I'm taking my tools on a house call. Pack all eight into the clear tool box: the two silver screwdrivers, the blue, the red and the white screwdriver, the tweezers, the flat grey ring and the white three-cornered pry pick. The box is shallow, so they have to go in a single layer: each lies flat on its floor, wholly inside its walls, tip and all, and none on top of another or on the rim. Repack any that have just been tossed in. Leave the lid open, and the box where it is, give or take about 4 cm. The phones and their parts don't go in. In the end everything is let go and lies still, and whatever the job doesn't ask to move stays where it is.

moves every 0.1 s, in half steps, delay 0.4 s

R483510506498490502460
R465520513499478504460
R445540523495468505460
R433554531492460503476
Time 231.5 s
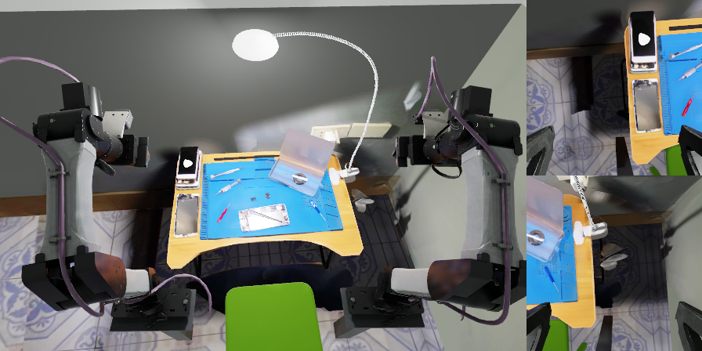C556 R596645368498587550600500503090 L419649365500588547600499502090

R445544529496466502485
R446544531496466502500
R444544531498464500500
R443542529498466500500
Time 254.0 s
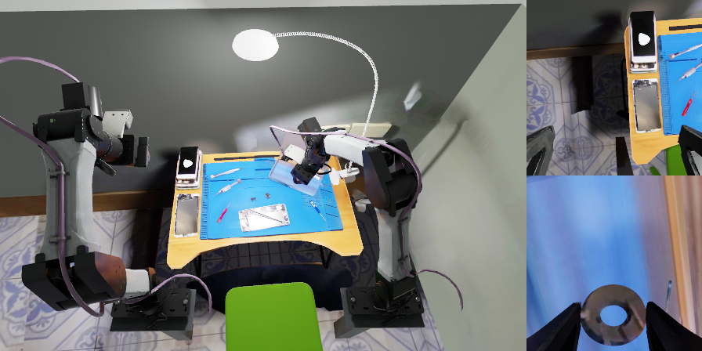C556 R536716400479597514557500582046 L419649365500588547600499502090

R512386496509486511500
R527408478501478506500
R536432469498474502500
R538452465496474499500
R528462466498476498500
R519474475502480500500
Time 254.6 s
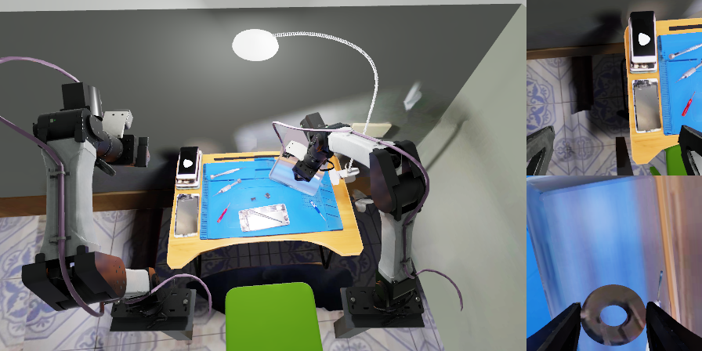C556 R537709399476596515553500585046 L419649365500588547600499502090

R513480488506484503500
R506478499509490505500
R501476508508494503500
R497474510508496501500
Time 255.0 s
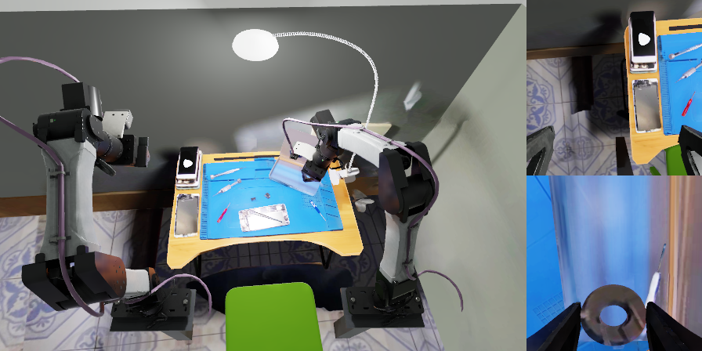C556 R542706395476597509543503590046 L419649365500588547600499502090

R497480506506498499500
R499484506506500497500
R501490506503502496500
R503492506503502496500
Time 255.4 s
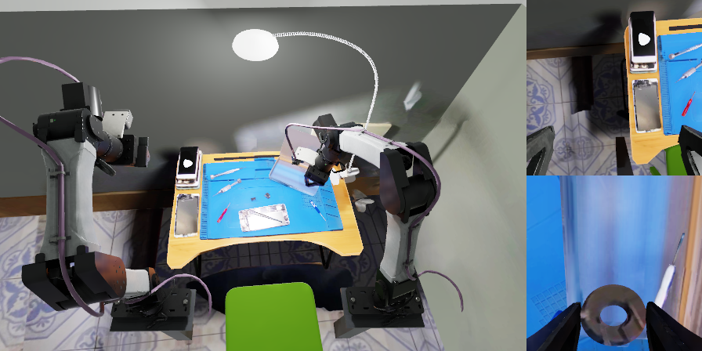C556 R543709393476597506539504592046 L419649365500588547600499502090

R503490506
R503490506
R503490506
R501490504
R501490504
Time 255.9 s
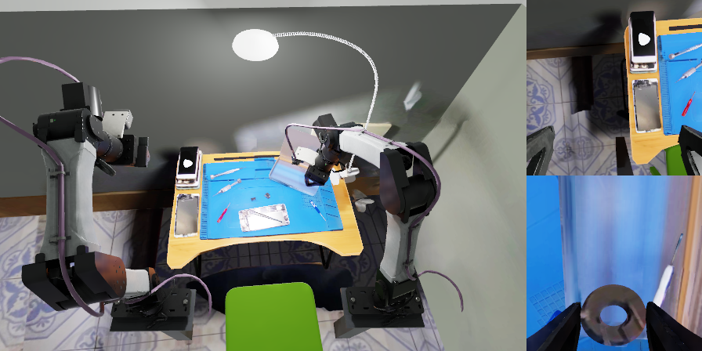C556 R544709393476597507538503592046 L419649365500588547600499502090

R501490504
R501490504
R501490504
R501490504
R501490504
R499490504
R499490504
R499490504
R499490504
R499490504
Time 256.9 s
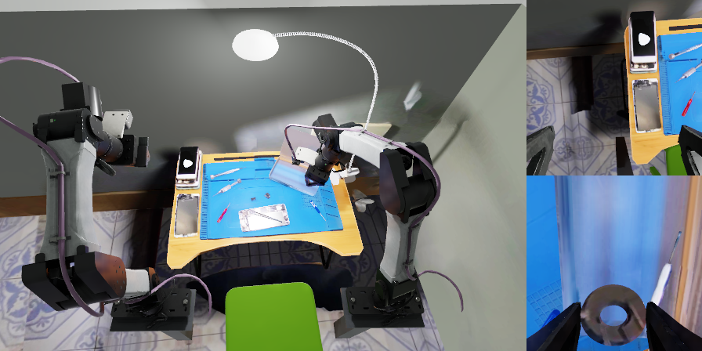C556 R544709393478597508539502592046 L419649365500588547600499502090

R497496504502502502500
R495502505502506502500
R495508505502506502500
R494514503502508500500
R502522504
R512528502
R512524502
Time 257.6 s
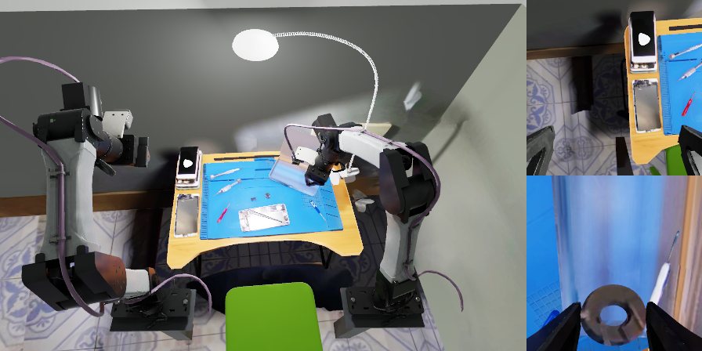C556 R544709394478597508540501592046 L419649365500588547600499502090

R512526500
R508528499
R508526499
R508526499
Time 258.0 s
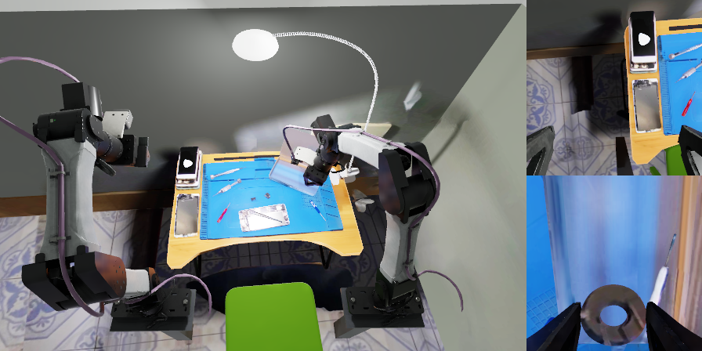C556 R543710394478597510542500591046 L419649365500588547600499502090

R510524499
R505524495
R503524492496500499500
R501524490
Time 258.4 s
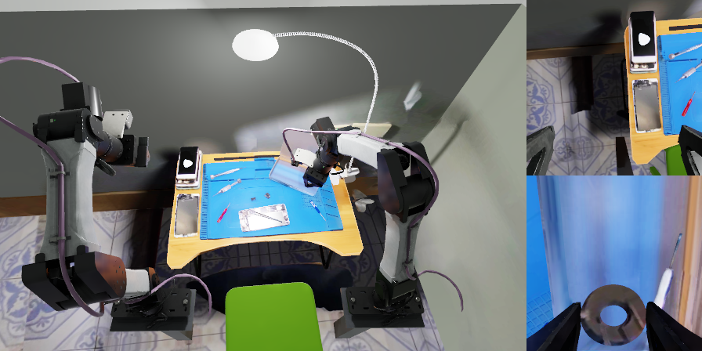C556 R544712394478597510542500591046 L419649365500588547600499502090

R501520492
R503516494
R503514496
R503514496
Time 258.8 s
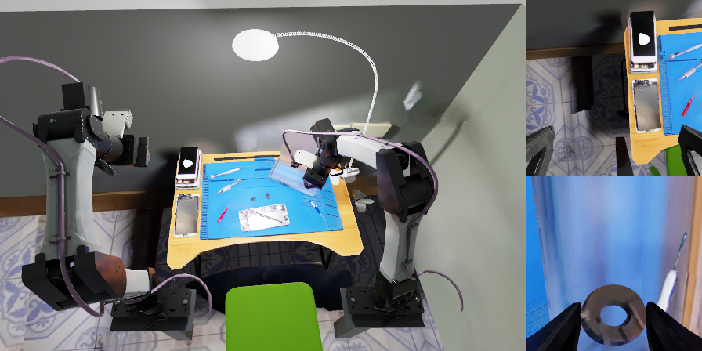C556 R544713394478597510542500591046 L419649365500588547600499502090

R503514496
R503514494
R503514494
R503512496
R504510498
R502510498
R502508498
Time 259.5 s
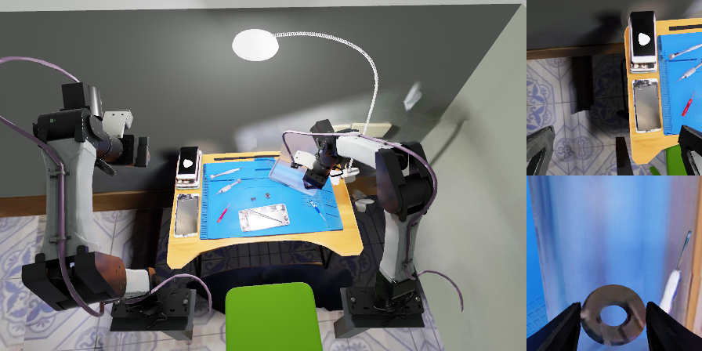C556 R544714394479597509542500591046 L419649365500588547600499502090

R502508498
R502508498
R502508498
R502508498
R502508498
R502506498
R502502498
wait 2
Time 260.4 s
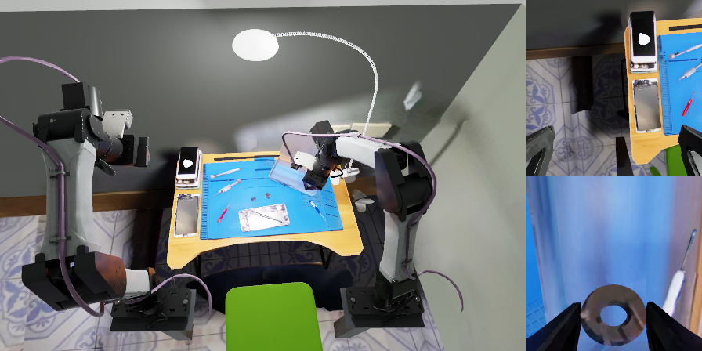C556 R544715393479597509542501591046 L419649365500588547600499502090

R502500498500500500514 L504516514496498502460
R502500500500500500506 L509532525493496507460
R499484504504500501500 L514552543489494506474
R497468508508500503500 L517566556486492504495
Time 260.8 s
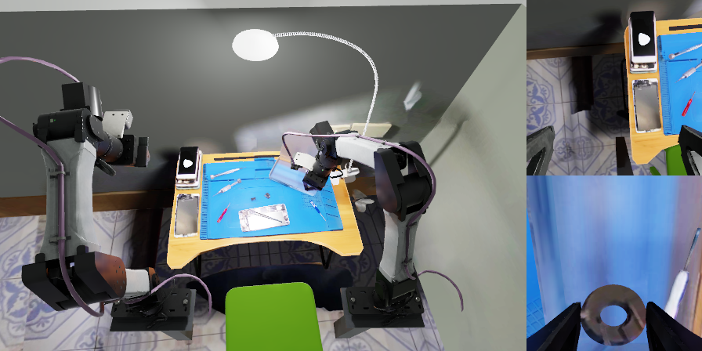C556 R544716393479597509542501591046 L419649365500588547600499502090

R496456513513500504500 L512562559490490503500
R494446515515500506500 L514560561492490503500
R494434515517500506500 L516558560492490503500
R494430517519500508500 L518562564492492503500
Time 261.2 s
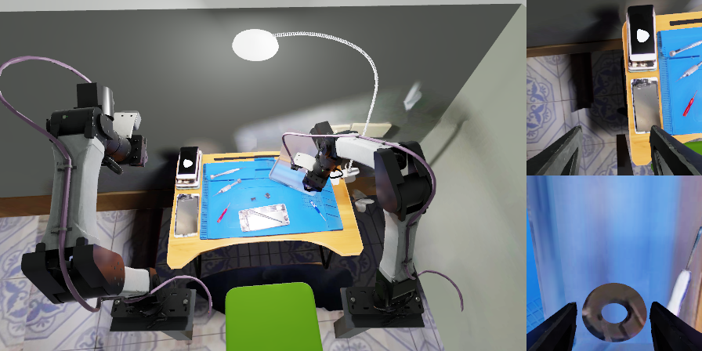C556 R544716393479597508542501591052 L422654368499591542600500501047

R494442513515500506500 L510544547494492503500
R500432512513502504500 L511540551496492502500
R506420511508504503500 L513536557498492502500
R512402513508506503500 L519540570498494502500
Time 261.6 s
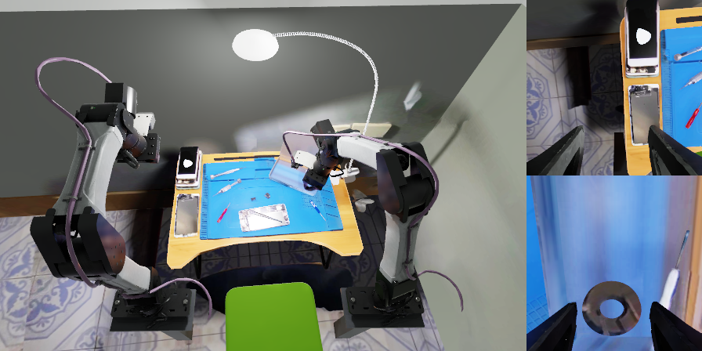C556 R544713394478597511542499591052 L426664377498593536600501503046

R522396501509512505500 L522548574496494502500
R534402482507518505500 L521548572496492502500
R548416464501522506500 L521552570494492503500
R538440469501518504500 L513534551496492502500
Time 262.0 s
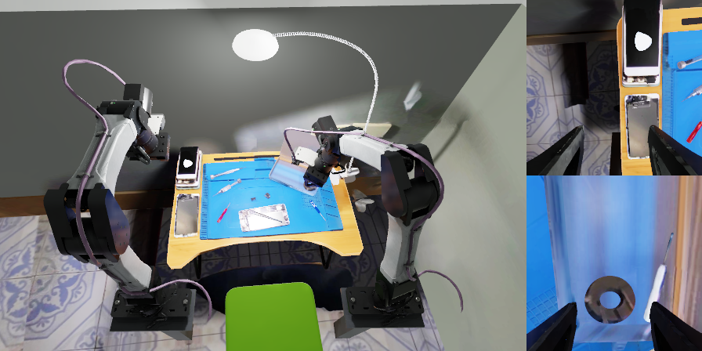C556 R544708395477596513543498590052 L428673384497595531600502504046

R539454471501520504495 L512538549496494502500
R537460475505524507495 L514542549494494503500
R545454474507528509493 L520554560492494503500
R535452487509524509493 L516544544492494501500
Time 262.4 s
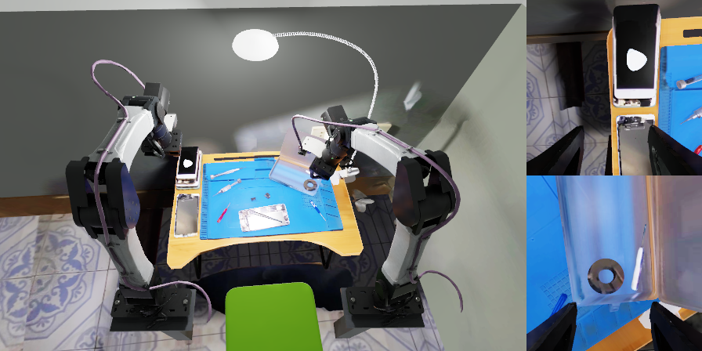C556 R548696393476596518549496587052 L433683394497597526600502505046

R533452492513524508493 L513552535492494501500
R536460483511528509493 L510554533494494503500
R545464476509530509493 L513558541494494503500
R557456474511536509493 L517576524492496499500
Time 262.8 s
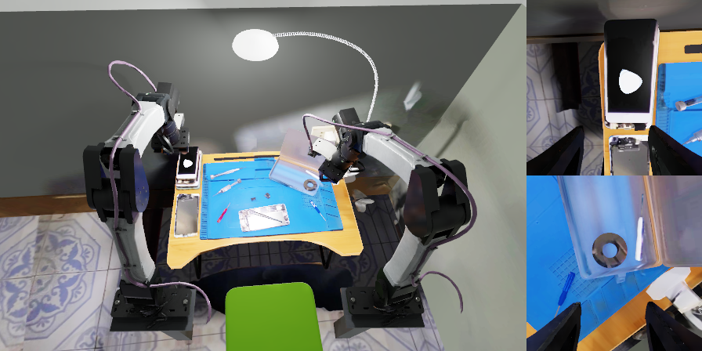C556 R554693388477595519559498581044 L435690402496598522600503506046

R563450474515540510495 L519582504489498495500
R546460480513530506500 L511556493493498495500
R547462474511532507500 L501536494496498497500
R552466467507536505500 L494520497
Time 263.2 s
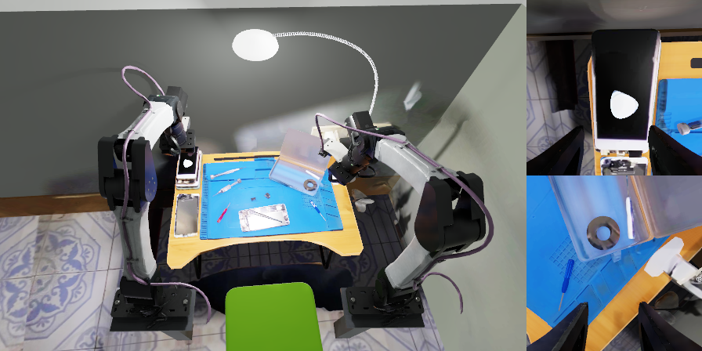C556 R560690384478595523569498572034 L437700407496598518600503508046

R544474468505530505500 L492512499
R554464467509534505500 L495514495
R556462467511538505500 L497514492494500499500
R569462457511544505500 L497514492494500499500
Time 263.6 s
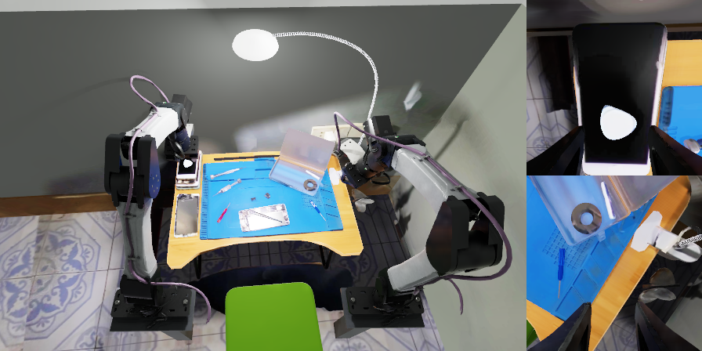C556 R569686379479593530581499559031 L439707407497599516600502508046

R573458454513546504500 L497514490494498499500
R571460455513546504500 L495514491494498499500
R565464457513542504500 L495514493494498499500
R548472468508532503500 L495514493494500501500
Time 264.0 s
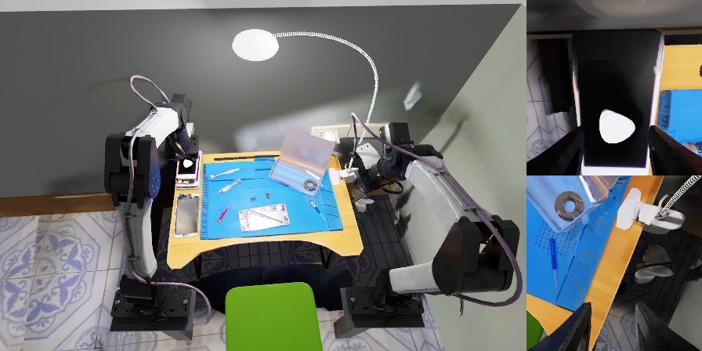C556 R577683374483592535590500544031 L439707407497599517600502507046

R539476473508528503500 L495514491494500501500
R533480476506524501500 L495514491494500501500
R533480476508522501500 L495514491494498501500
R529478478508520499500 L495514491494498501500
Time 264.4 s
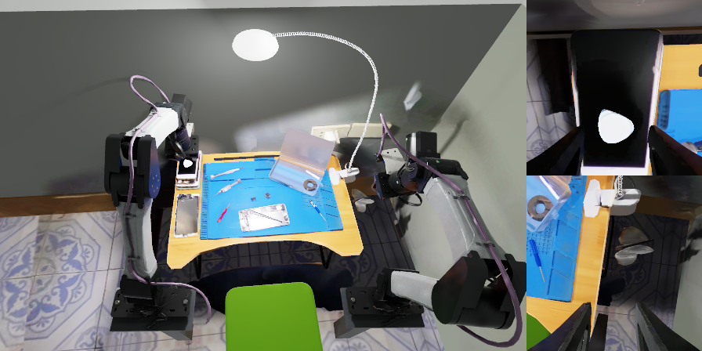C556 R588678367491589544598500522031 L439707407497599517600501507046

R520482485508514499500 L495514491494498499500
R515492492508510499500 L495514491494500499500
R514500498510508499500 L495514493494500499500
R516502502512508498500 L495514491494498501500
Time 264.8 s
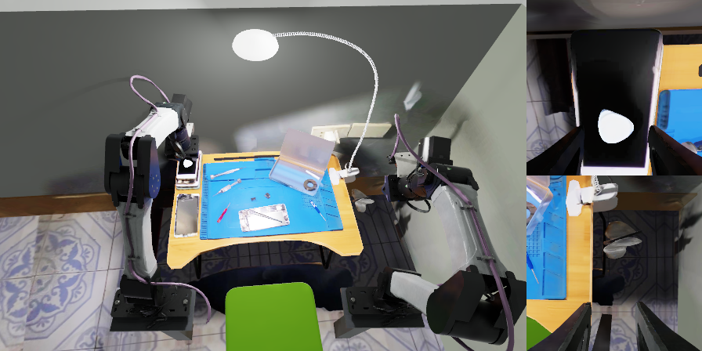C556 R593677363495589546600501510031 L439707407498599517600501507046

R509496511512504496500 L495514491494498501500
R504492516510500497500 L495514491494498501500
R502488514510500497500 L495514491494500501500
R504488512508500499500 L495514491494500501500
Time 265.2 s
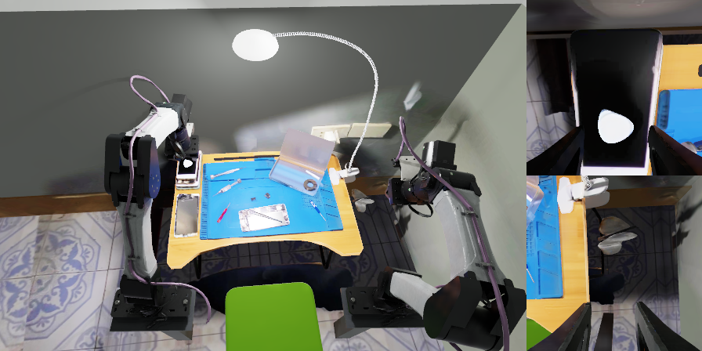C556 R595678361497589546600501505031 L439707407498599517600501507046

R503488510508500499500 L495514493494500501500
R503488510508500499500 L495514493494498499500
R501488510508500497500 L495512493494498499500
R501486510508500497500 L495512493
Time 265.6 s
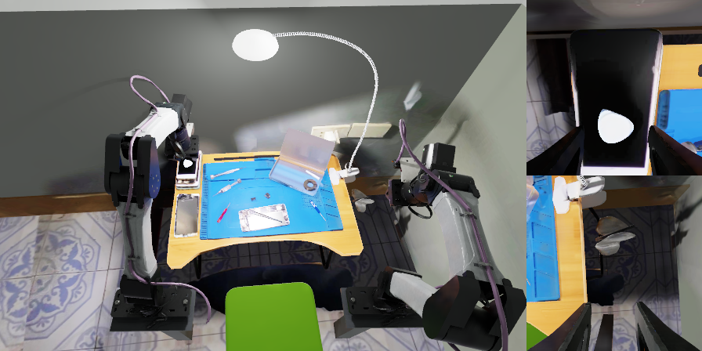C556 R596679361497588547600501503031 L439707407498599517600501507046

R503486510508500497500 L495512493
R503486510508500499500 L495512493
R501486510508500499500 L495512493
R501486510508500499500 L495510493
R501486510508500499500 L495512493
R501486508508500499500 L495510493
R501486508510500499500 L495508493
R501486508508500499500 L495506493
R501486508508500499500 L495506493
R501488506508500499500 L495506493
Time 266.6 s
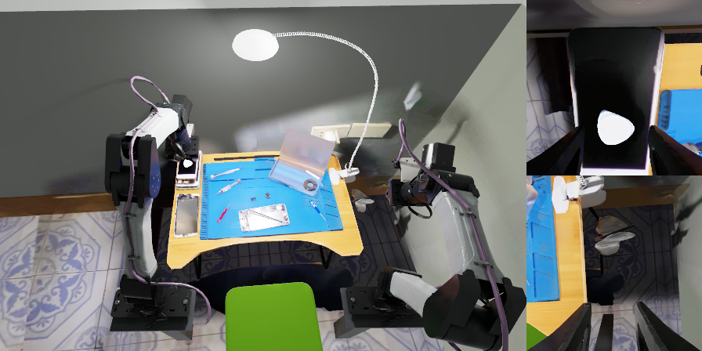C556 R596679361498589546600501503031 L439707407498599516600501507046

R501488506508500499500 L495506493
R501488506508500499500 L495506493
R501488506508500499500 L495506493
R501488504506500499500 L495506495
R501490504 L498504496
R500490502 L499504496
R500490502 L499502496
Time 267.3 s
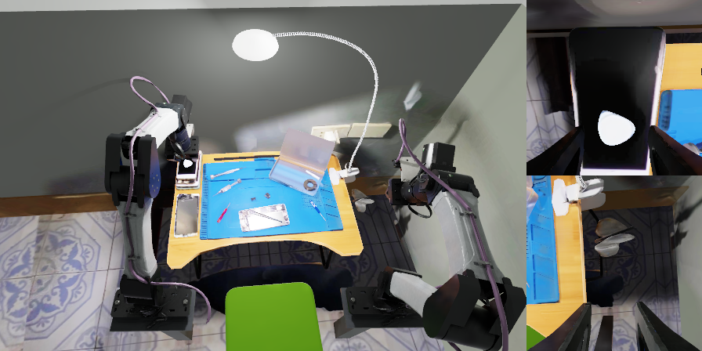C556 R596679362498588547600501503031 L439708407498599516600501508046

R500490502
R500490502
R500490502
R500490502
R500492502
R500494502
R501496504
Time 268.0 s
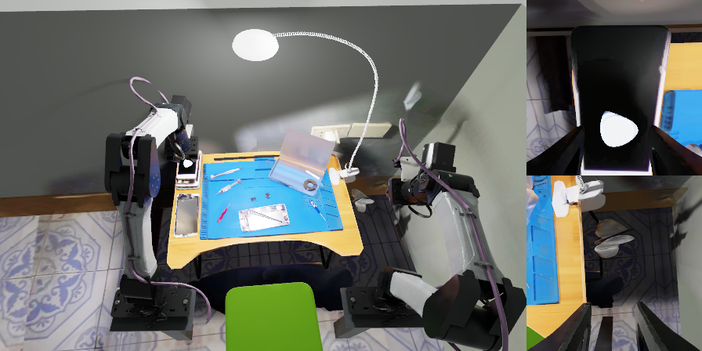C556 R596679362498588548600501503031 L438708407498599515600501508046

R501496504
R501496504
R501496504
R501496504
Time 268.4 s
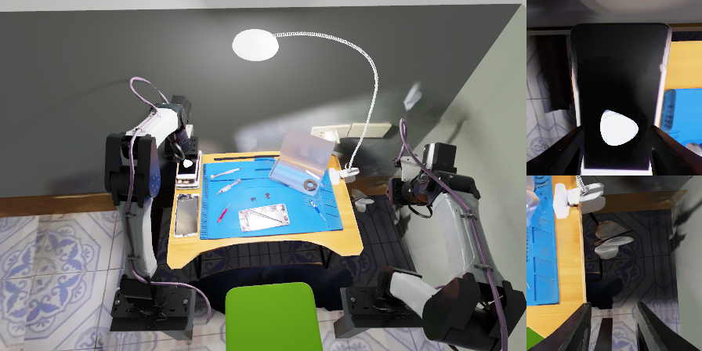C556 R596678362498587549600500503031 L438708407498599515600501508046

R501496504
R500496502
R500496502
R498496502
R498496502
R498496502 L508504499
R500496502 L514508498
L516510500
R500496502 L516510500
R500496502 L512510502
R498496502 L504506503
R498496502 L499504506
R498496502 L499502508
R500496502 L503500508
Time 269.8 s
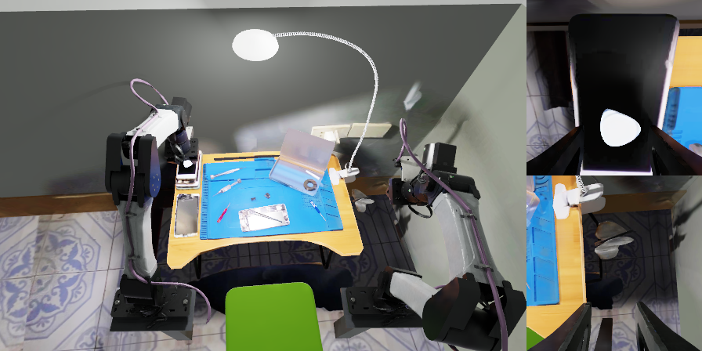C556 R596678362498587549600500503031 L438710406498599513600501509046

L503500508
L503500508
L503500508
L503500508
L503500508
L503500506
L502500504
hold
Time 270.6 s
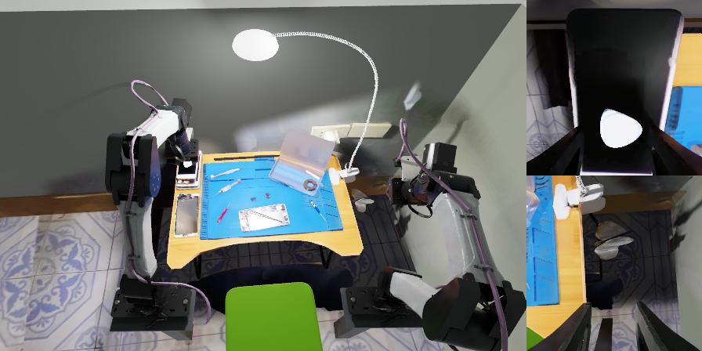C556 R596678362498587549600500503031 L438710405498599512600501509046

hold
L502504500
L502510500498502500500
L502510500
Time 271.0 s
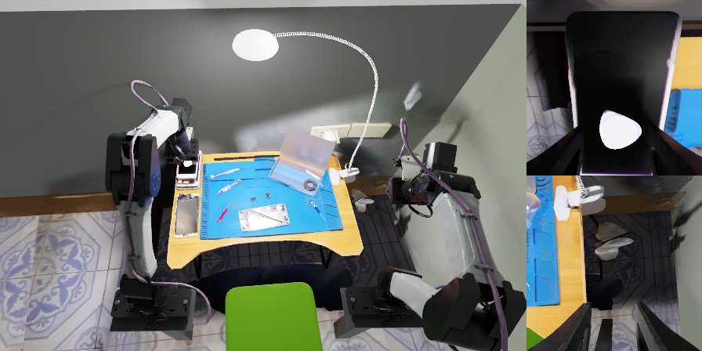C556 R596678362498587549600500503031 L438710406498599513600501509046

L502510500
L502510500498502500495
L502508500498502500495
L502510498
L501510496
L501510496
L502510498
L502510498498500500495
L502510498498500500495
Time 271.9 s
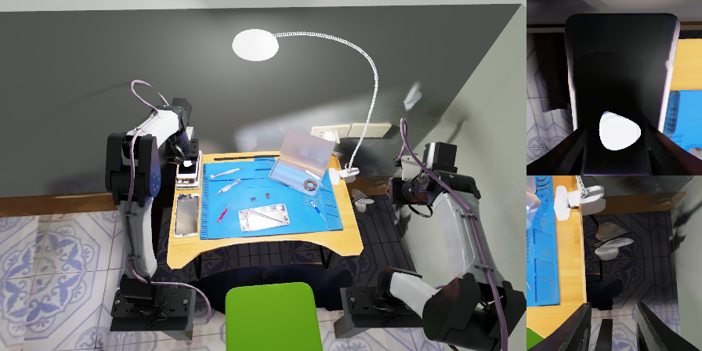C556 R596678362498587549600500503031 L438710406498599514600501509041

L501510496498500500493
L501510496496500501493
L501510494496500501493
L501510494496500501493
L501510494496500501493
L501510494496500501493
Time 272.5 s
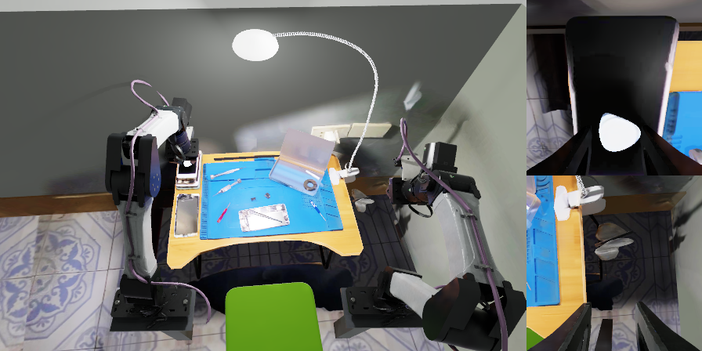C556 R596678362498587549600500503031 L438710407498599514600501509033

L501510494496500501495
L501510494496500501495
L502482498502500500506
L500454502508498499500
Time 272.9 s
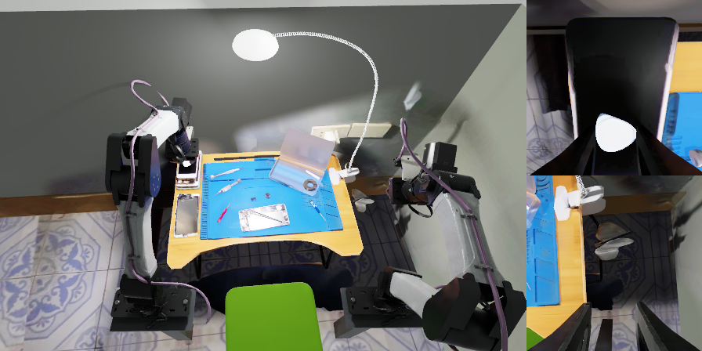C556 R596678362498587549600500503031 L438710407498599515600501509028

L501440504514498498500
L501424506518500498500
L521398507518504498500
L540376511520510499500
L566392512520518501500
L588418507521524505500
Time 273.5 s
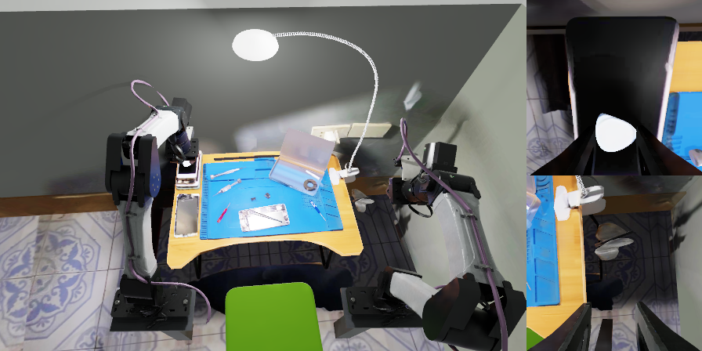C556 R596678362498587549600500503031 L438710406498599515600501509028

L579440502519522506500
L573456507517520506500
L569462515519520504500
L572468523518520502500
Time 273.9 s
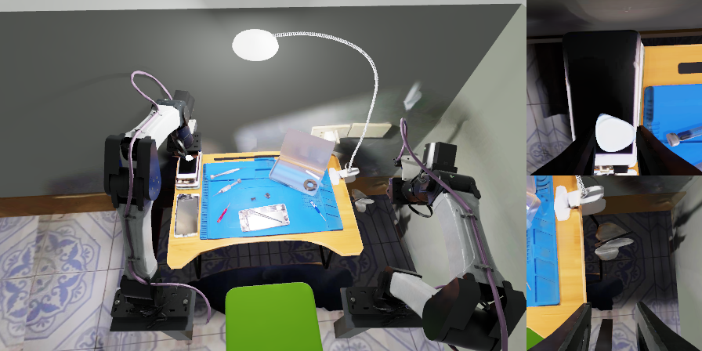C556 R596678362498587549600500503031 L444702408499598520600500504028

L580468524520522497500
L592468522517526494500
L597470520517526492500
L575470521515520492500
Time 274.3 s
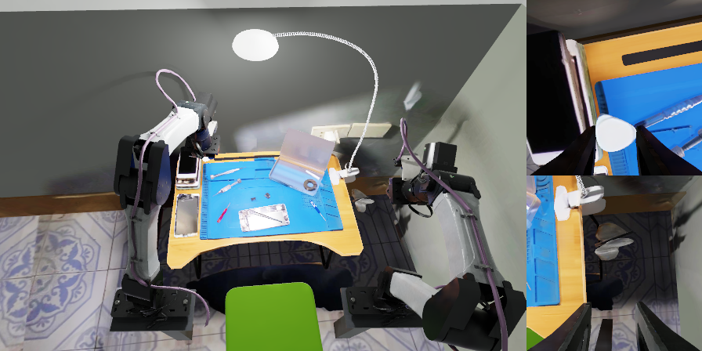C556 R596678362498587549600500503031 L457701406500598522600502492028

L577468518515520492500
L583468520517522492500
L589466521519524491500
L599468517519526491500
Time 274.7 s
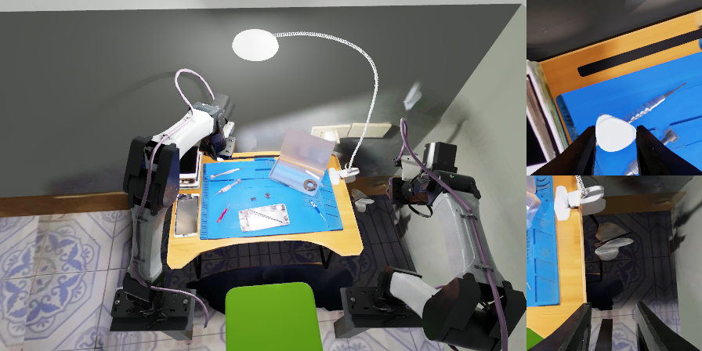C556 R596678362498587549600500503031 L470701407504597525598501479028

L603466517517528492500
L599466519517526492500
L599466519517526492500
L599468515517526492500
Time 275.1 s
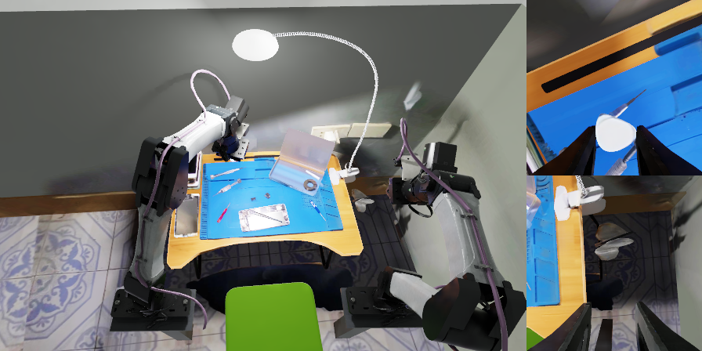C556 R596678362498587549600500503031 L481702407508596528595500469028

L595468514517526492500
L598470508515528490500
L599472505513530490500
L592472506511526493500
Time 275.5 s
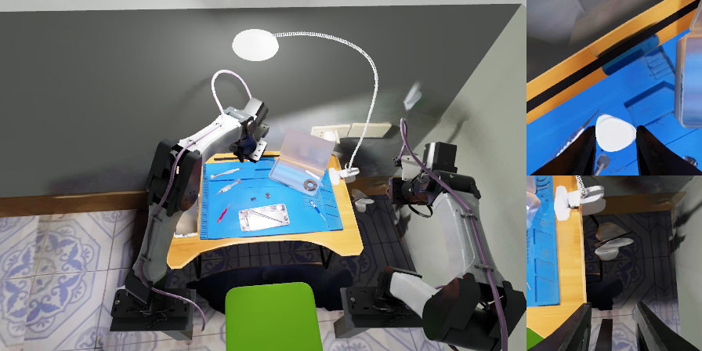C556 R596678362498587549600500503031 L496702408514594530590500457028

L590480509513526490500
L584486507513524490500
L576490508513522490500
L560480514513516490500
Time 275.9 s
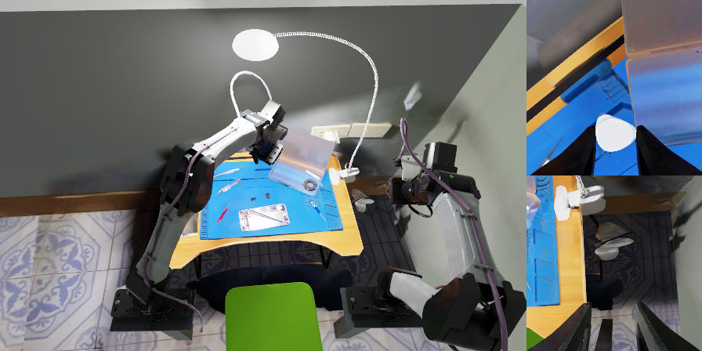C556 R596678362498587549600500503031 L510702408520593532584500445028

L542484513511510491500
L526488511509506491500
L519492508507506493500
L515500506505504495500
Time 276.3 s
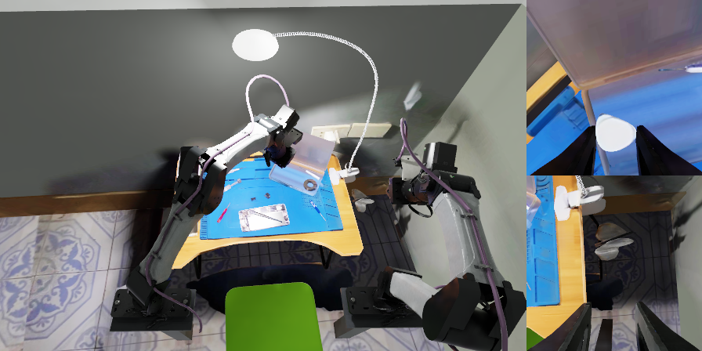C556 R596678362498587549600500503031 L520706408525592531577500437028

L513500504505504495500
L513500504505504495500
L513496504505504495500
L509484511507502493500
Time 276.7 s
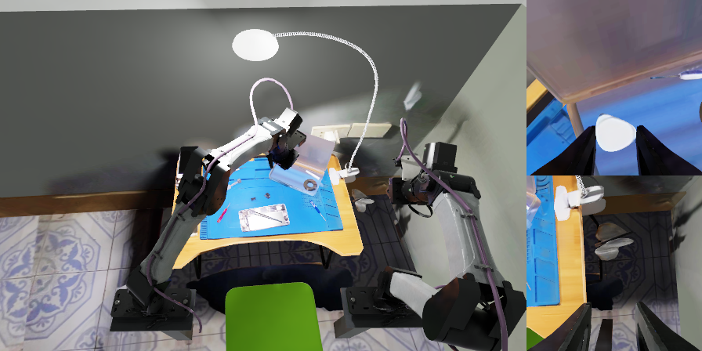C556 R596678362498587549600500503031 L522708408527591531576500435028

L506478517507500493500
L502478518507500493500
L508474515507500493500
L508474515507500493500
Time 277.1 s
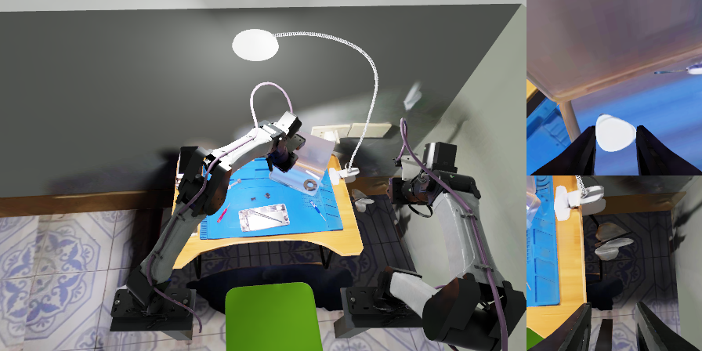C556 R596678362498587549600500503031 L522711407526592530576500434028

L508474513507500493500
L508474513507500493500
L506474513505500495500
L508472513505500495500
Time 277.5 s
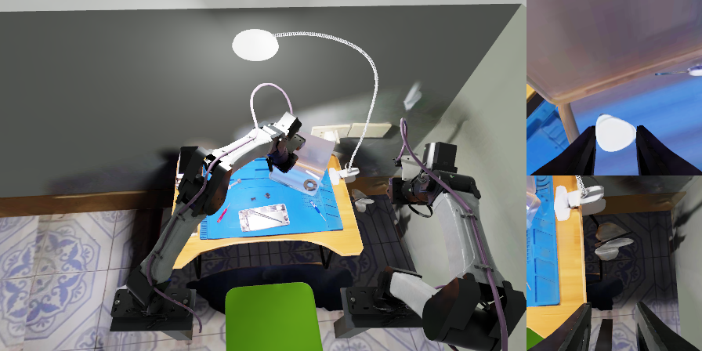C556 R596678362498587549600500503031 L522712407526592530575500434028

L508472513505500495500
L506472513505500495500
L506470513505500493500
L506470513505500493500
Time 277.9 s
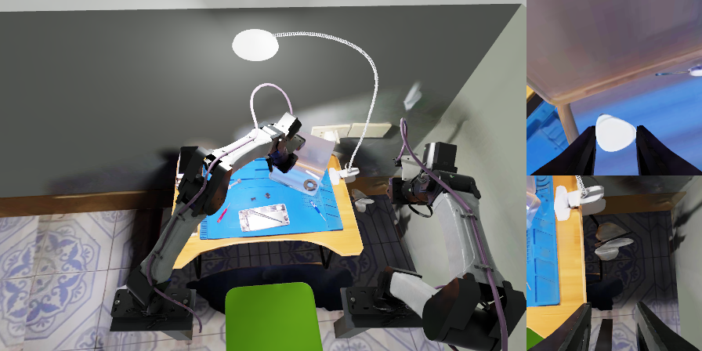C556 R596678362498587549600500503031 L522712407526592530575500434028

L507470511505502495500
L506470513507500495500
L506470513507500495500
L508474515512498496500
L512476519516494500500
L513478523518492500500
L514478528520490499500
L515484526518490498500
L515490522514492496500
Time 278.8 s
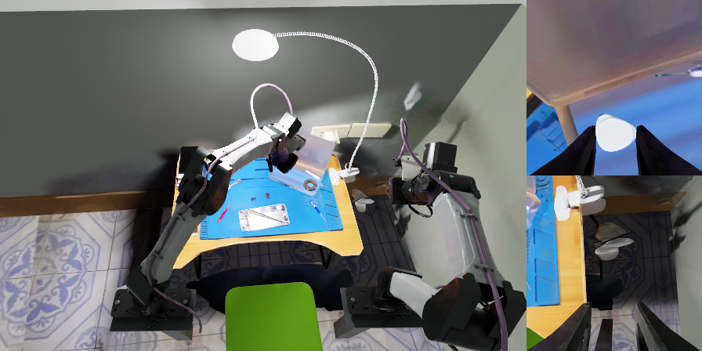C556 R596678362498587549600500503031 L522712408526592531576500434028

L510486529511492494500
L505476536513492492500
L505470536513492492500
L509468525511496493500
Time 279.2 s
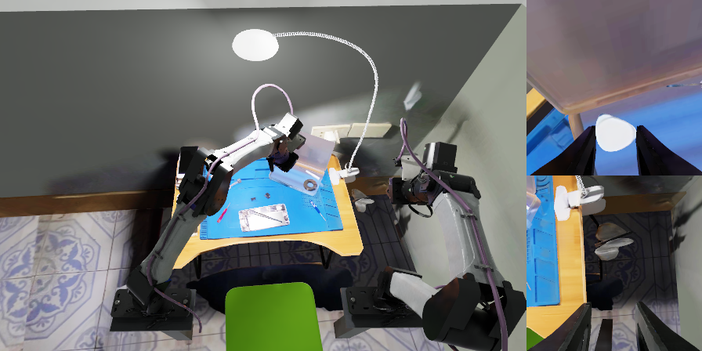C556 R596678362498587549600500503031 L522712410524590537577505437028

L509474519507498493500
L508478515505498493500
L507484511505500493500
L507486509503500494500
